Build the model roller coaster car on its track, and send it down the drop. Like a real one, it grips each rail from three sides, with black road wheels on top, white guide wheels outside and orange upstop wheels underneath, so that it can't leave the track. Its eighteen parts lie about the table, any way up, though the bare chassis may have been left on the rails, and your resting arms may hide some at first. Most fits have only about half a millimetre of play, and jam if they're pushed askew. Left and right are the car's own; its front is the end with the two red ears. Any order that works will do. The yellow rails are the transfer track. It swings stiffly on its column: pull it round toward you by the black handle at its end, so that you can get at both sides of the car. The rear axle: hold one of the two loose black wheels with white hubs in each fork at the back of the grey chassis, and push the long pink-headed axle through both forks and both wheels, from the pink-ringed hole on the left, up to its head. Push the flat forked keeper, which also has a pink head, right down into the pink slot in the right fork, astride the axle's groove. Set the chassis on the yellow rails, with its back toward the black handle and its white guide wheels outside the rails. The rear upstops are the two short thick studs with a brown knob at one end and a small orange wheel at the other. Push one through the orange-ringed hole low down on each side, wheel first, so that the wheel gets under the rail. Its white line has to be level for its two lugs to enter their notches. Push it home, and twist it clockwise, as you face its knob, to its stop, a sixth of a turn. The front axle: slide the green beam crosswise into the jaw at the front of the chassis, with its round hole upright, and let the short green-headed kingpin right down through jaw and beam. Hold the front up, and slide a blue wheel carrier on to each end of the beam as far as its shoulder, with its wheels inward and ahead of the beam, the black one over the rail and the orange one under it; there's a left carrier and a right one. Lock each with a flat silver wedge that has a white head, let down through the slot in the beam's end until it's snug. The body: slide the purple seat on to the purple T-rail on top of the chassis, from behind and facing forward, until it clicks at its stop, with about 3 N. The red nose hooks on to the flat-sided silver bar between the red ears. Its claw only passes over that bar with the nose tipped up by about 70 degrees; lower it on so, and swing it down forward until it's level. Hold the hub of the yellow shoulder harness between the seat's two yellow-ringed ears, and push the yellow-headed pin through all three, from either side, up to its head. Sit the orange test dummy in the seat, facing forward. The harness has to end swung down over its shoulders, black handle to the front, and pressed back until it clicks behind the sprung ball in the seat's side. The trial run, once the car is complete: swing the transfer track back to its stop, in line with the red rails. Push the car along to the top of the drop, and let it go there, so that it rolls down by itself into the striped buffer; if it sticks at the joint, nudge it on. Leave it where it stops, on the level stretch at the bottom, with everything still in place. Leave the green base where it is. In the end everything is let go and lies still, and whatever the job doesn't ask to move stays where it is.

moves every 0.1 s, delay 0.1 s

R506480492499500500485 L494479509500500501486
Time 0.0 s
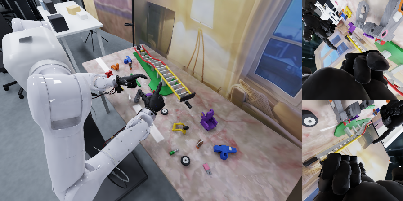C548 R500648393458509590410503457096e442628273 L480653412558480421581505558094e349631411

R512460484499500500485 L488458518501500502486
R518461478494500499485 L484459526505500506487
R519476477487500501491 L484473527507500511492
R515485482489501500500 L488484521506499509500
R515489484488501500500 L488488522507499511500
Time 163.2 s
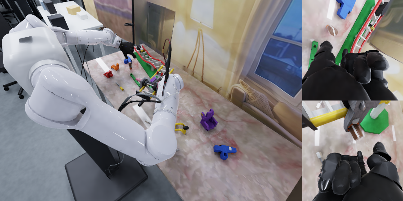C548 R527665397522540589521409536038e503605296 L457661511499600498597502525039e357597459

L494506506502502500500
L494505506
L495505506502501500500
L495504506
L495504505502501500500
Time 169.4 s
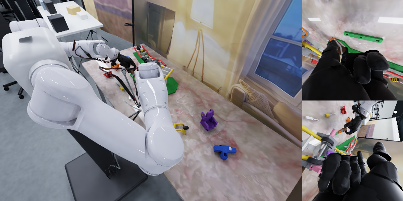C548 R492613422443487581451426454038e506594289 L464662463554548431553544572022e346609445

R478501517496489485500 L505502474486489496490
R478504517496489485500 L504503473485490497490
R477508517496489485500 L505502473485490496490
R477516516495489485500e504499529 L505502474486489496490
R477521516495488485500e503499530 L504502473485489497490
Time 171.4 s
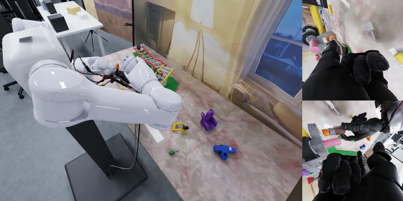C548 R468639440422542547437451440038e509592321 L470665434585501447533577555022e344626418

hold
hold
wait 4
R511487491507498495500
R522474483513496491500
R519475477514497489500
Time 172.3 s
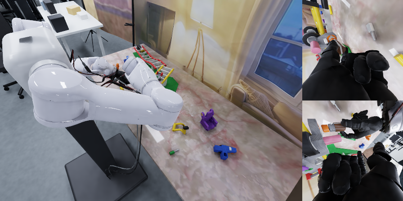C548 R470636438423543547437458434038e510591318 L470665433585501447533577555022e344626418

R508481475515496489500
R490493471514495490500
R481502469514496491500
R482505479507497496500
R483509480506497496500
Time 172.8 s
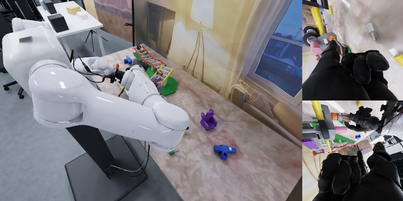C548 R469630425427544553437490423038e510590301 L470665433585501447533577555022e344626418

R480506478512496492500
R480510479507497496500e492513484
R481514480506498496500e491514485
R480514478511497493500
R482517479508497495500
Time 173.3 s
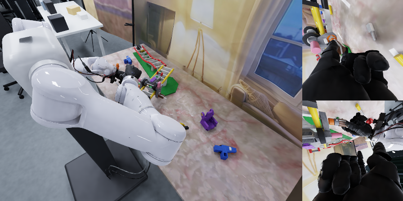C548 R461632417430543557442513420038e508594295 L470665433585501447533577555022e344626418

R484522480506498496500
R483524480509498494500
R482528480508497494500
R482528480508497494500
R483527481508497494500
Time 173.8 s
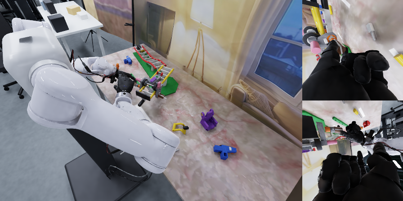C548 R453642407432541561449534421038e504601293 L470665433585501447533577555022e344626418

R483527482507498495500
R490518488504499497500e491513498
R495518492507498495500
R500516495511497492500
R501516497508498494500
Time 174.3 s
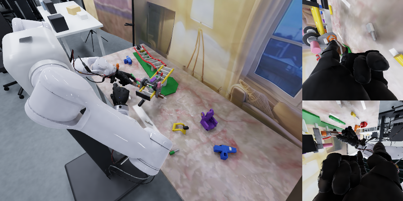C548 R447651401433538564457551425038e500608294 L470665433585501447533577555022e344626418

R505509501505499496500
R507505503505499496500
R509502505505499496500
R508501505504499497500
R508500505504499497500
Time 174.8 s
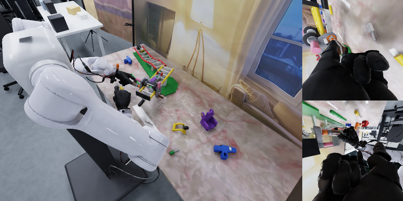C548 R449655401434537566464561429038e498611297 L470665433585501447533577555022e344626418

R507501505504499497500
R508501505504499497500e495506500
R505500503503500498500e495506497
R504500502
hold
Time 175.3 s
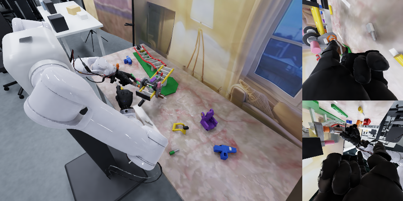C548 R452655403435536566468566432038e497612298 L470665433585501447533577555022e344626418

hold
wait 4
L502501500500502497490
L503501499500504495490
L501503500500502498490
L500502501
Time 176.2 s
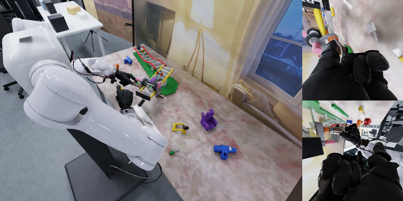C548 R452655403435536567468567433038e497613298 L470665433583497445538575553022e344626418

L502501499
L503501498
L504501498
L503501498
L504501498
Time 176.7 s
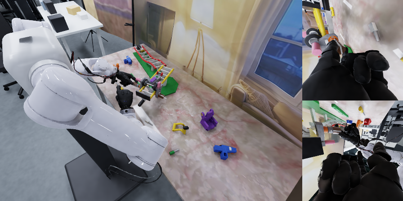C548 R452655403435536567468567433038e497613298 L471665433583497445538575554022e345627418

L504501498
L503501499
hold
hold
hold
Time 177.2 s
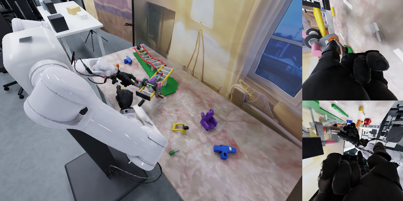C548 R452655403435536567468567433038e497613298 L473665432583497445538575554022e346628418

L505501497
L508501494
L507500495
L506500496499500501490
L506500497
L507499495
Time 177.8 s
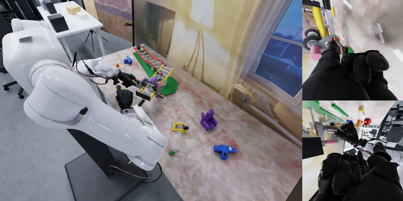C548 R452655403435536567468567433038e497613298 L476665430583498445537576553022e349629418

L505500496
L505500496
L506500496
L504500497
L502500499
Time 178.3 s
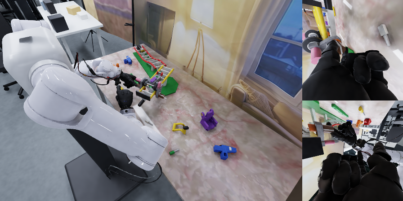C548 R452655403435536567468567433038e497613298 L478665428583498445537576553022e351630417

hold
hold
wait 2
L500500499507500496490
L500500499514500491490
L499501496515501490490
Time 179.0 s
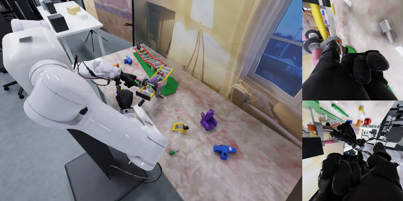C548 R452655403435536567468567433038e497613298 L479665429584499445540570559022e351630417

L499502496514501491490
L499502496514500490490
L499502496515500490490
L499502496515501490490
L499502496515501490490
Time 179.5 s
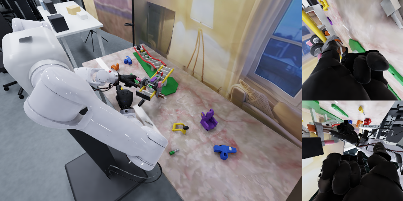C548 R452655403435536567468567433038e497613298 L479665429583499445551541576022e347629413

L499502496515500490490
L499502496514500491490
L500502497514501491490
L500502498515501490490
L501502498516501490490
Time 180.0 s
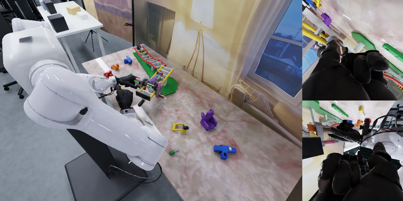C548 R452655403435536567468567433038e497613298 L479665429583500444555507583022e348630412

L501502498515500490490
L501501499515500490490
L501501499515501490490
L501501499508501494490
hold
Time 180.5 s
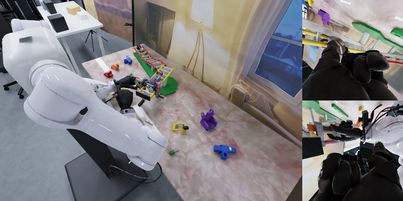C548 R452655403435536567468567433038e497613298 L479665428583501444554474580022e353632412

hold
hold
hold
hold
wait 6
L500500500500500500515
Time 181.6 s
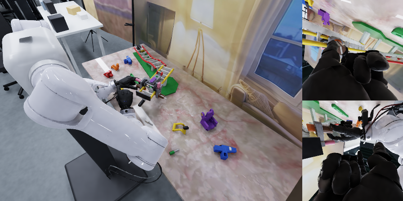C548 R452655403435536567468567433038e497613298 L479665428583500444554474580022e354633412

L500500500500500500515
L500500500500500500507
L499500503
L499500503
L499500503
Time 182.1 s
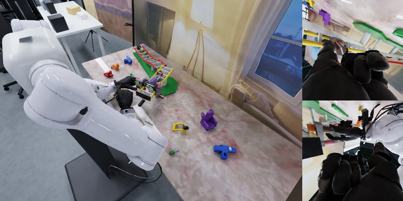C548 R452655403435536567468567433038e497613298 L479665427583500444555474580031e354632412

L492500507501499500505
L486500511500499500505
L489500507
L491500505
L491499505
L490500507
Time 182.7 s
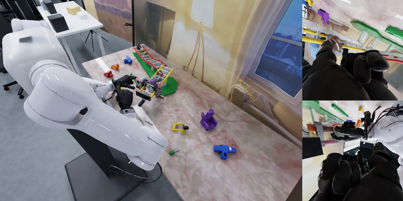C548 R452655403435536567468567433038e497613298 L474665431583500444554474580035e351631413

L492500505
L493500504
L493500504
L493499504
L494499504
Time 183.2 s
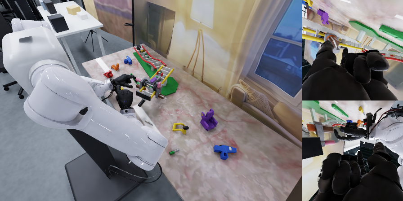C548 R452655403435536567468567433038e497613298 L471666434583500444554474580035e349630415

L496500502
L498500501
hold
hold
L497503512505502507500
L494506524509503513500
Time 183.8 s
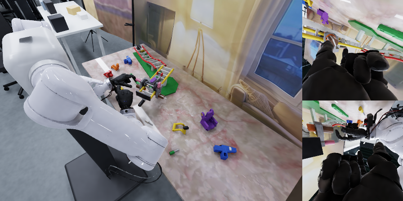C548 R452655403435536567468567433038e497613298 L469666435583503444555474579035e347628416

L493503531512502513500
L494503529512503513500
L494503529511503514500
L494502531511503513500
L495502530512503513500
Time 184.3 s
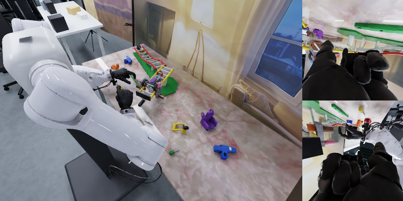C548 R452655403435536567468567433038e497613298 L466670449575534443566475571035e343621427

L495503530512503514500
L495502529511503513500
L495502530511503513500
L495503530512503514500
L496502530512503513500
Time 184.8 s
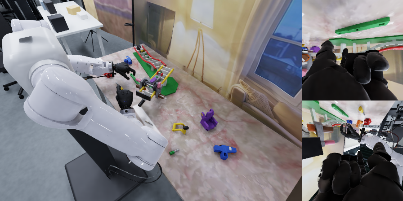C548 R452655403435536567468567433038e497613298 L462673464559562449575480563035e343614438

L496503529511503513500
L495505529511503514500
L495505529511503514500
L495505529511503514500
L495504527510502513500
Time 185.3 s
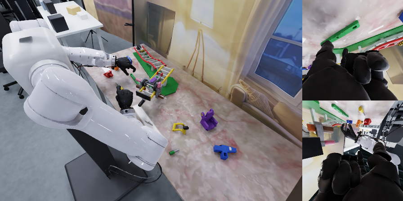C548 R452655403435536567468567433038e497613298 L459676479538584461583488555035e346609446

L496503523508502510500
L497503518507502508500
L498503510504501505500
L499502507503501504500
L498503508503501505500
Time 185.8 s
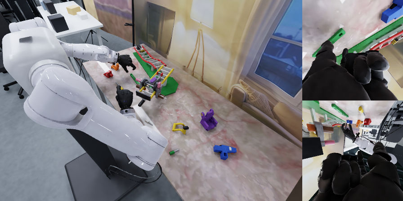C548 R452655403435536567468567433038e497613298 L458677488524593471585495552035e349607449

L498502509503501504500
L498502508503501504500
L498502507503501504500
L499502507503501504500
L498502507502500504500
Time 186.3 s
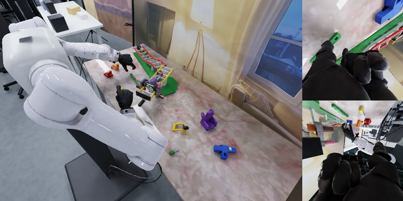C548 R452655403435536567468567433038e497613298 L457678492516596476587498550035e351607451

L499502504
hold
hold
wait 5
L502511498
L503519496501501501500
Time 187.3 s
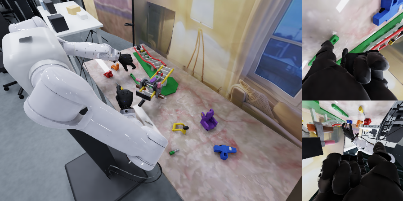C548 R452655403435536567468567433038e497613298 L456679494514596477586500550035e352607451

L503521494
L502510497
L502508498500499500494
L502509499500499499494
L502510497
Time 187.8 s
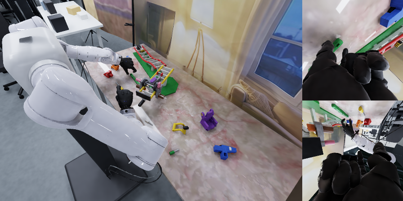C548 R452655403435536567468567433038e497613298 L458687491513597478587500550031e355611449

L501509499
L501506499
L501505499
L501506499
L502507499
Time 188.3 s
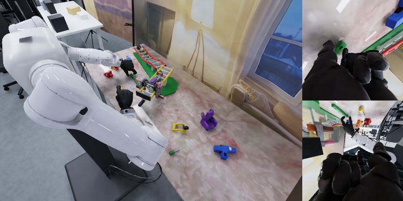C548 R452655403435536567468567433038e497613298 L458691491513597478587500550031e357613448

L501504499
L500502499500500500476
L500502499500500501476
hold
hold
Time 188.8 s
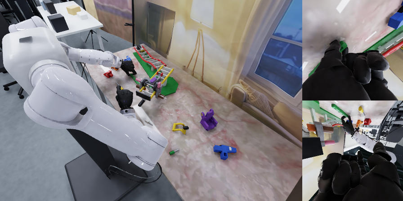C548 R452655403435536567468567433038e497613298 L458692491513597478587500550014e357613448

hold
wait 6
R502491499498504506500 L499484501
R504482498497509512500 L499468502
R502479498498509513500 L502456504501498498490
R501481499498507511500 L503457503501497498490
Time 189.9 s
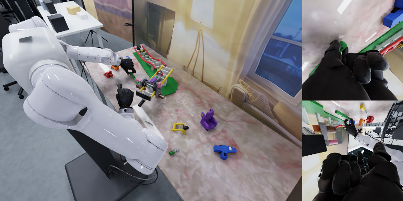C548 R454651403437531571456561434039e497612294 L458685491512597477586502551014e355610450

R502483499498506510500 L503460502500498499490
R504483500498507510500 L507460501500497499490
R505483500498507510500e494501486 L510459499501497499490
R504483500498507510500e494501487 L513459497501497498490
R508484502498507510500 L518461496501496498490
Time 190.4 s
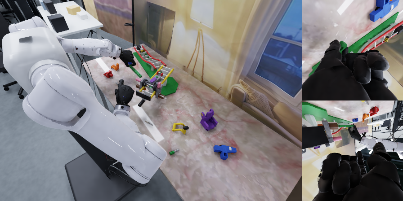C548 R456643403442523578437548439039e495611289 L459667490512597477583503556014e352605452

R510483505498507510500 L522463493501496499490
R512483506498507509500 L524464491500497498490
R515482508498506509500 L525465490500496498490
R521482510498507510500 L525466490500496498490
R523481512499507509500 L526466488500497498490
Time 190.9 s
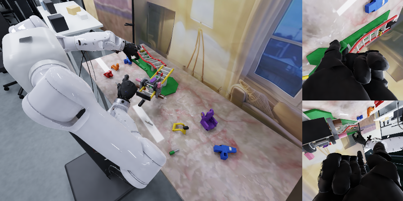C548 R464635406449517584421530447039e495611286 L469651486513597478577504563014e359607454

R524480513499507509500 L527468488501496498490
R526480514498507509500 L529469487501495498490
R525479514499507508500 L528471486500495498490
R527481515499506509500e499501501 L531478485500494498490
R528482516498504510500e500501502 L535485483499493499490
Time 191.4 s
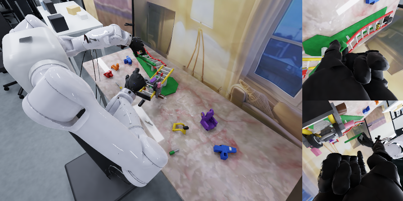C548 R476628412457513589412515455039e496610287 L480640481515597480571503571014e372610454

R529483514498504510500 L535490482499494499490
R529487514498501510500 L534495483500493499490
R530491514498499510500 L533501483499492500490
R532492512498498509500 L533503482499493500490
R531495512498496509500 L526509480499494499490
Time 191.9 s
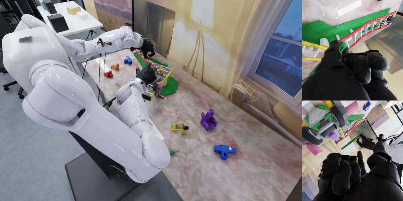C548 R490623419456510589410494456039e498608288 L496639472518597482560504580014e391614450

R532498511498495509500 L520517476499495499490
R530499510498496508500 L515520477499496501490
R530499512498496508500 L508523477
R529500516497494509500 L502525478500498500490e501514484
R529499517497494509500 L499528477e497515484
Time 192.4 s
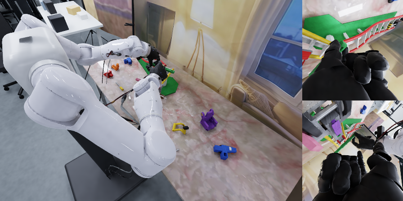C548 R503624425446506584418475448039e501604290 L504648462519597483554504584014e401618444

R527498523498495508500e504504521 L499518484
R525499528499496507500e503507529 L500505496
R522499528499497507500 L501498502
R515499518499498504500 L501498501
R511497516500498503500 L501497501
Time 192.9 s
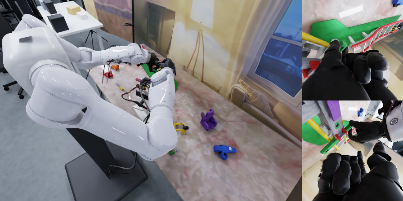C548 R515625436438501579427462443039e504604301 L504654457518597482553505585014e401621440

R509499517500498503500 L501497501
R508498516500499502500 L501498501
R506499513500499502500 L501498501
R505499511500499502500
R504499509
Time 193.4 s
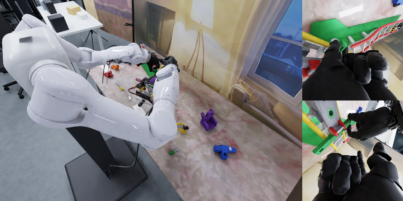C548 R519626443436499577430458442039e505604309 L504654457519597482553505585014e401621440

R504498508500499501500
R503498508500498502500
R503498508
R503499507
R501499504
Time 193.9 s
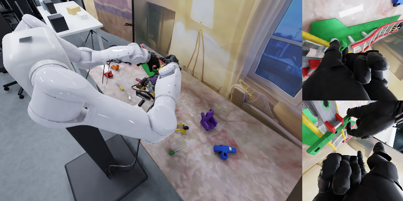C548 R520626447435498576432456441039e505604313 L504654457519597482553505585014e401621440

R500499502
hold
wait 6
R495500493492498502500 L497505497
R489500486484496503500 L494509494499501501490
R488496483483496502500 L491509489499498502490
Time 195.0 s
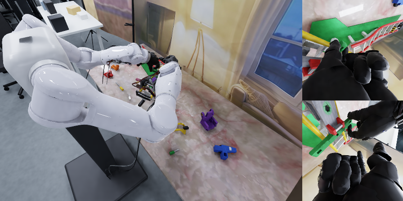C548 R519626446433502575435450443039e506602314 L503654456519596482553505585014e400621440

R487496484483496502500 L491505486500495501490
R486497484482496502500 L492502482500495500490
R487496484483496502500 L491502481500495501490
R487497484483496502500 L492498485501495501490
R488498483482496502500 L493495488501495501490
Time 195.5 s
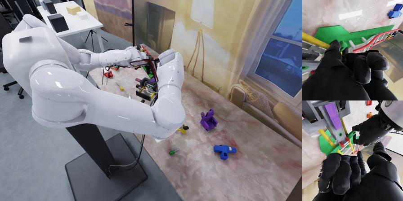C548 R512626437428522565442430459039e510593312 L499655451520597485544505590014e400623438

R493497491490498501500 L492494486501496500490
R499497499 L491493483501497500490
L489497477
L489500474e494513483
L488501474e492515479
